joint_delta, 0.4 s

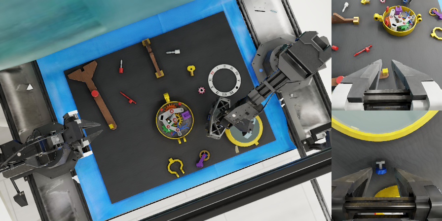R joints 23 8 38 -13 36 -110, -102 -143 30, 8 18 -98, -80 60 5, 34. L joints 1 -66 69 -3 32 3, 2 248 202, 0 -82 -58, -100 -1 1, 15. Camera -108 43 1361, 7 -2 -100, -35 -94 0

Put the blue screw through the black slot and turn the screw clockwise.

R495510500496499504501 L500500500500500500501
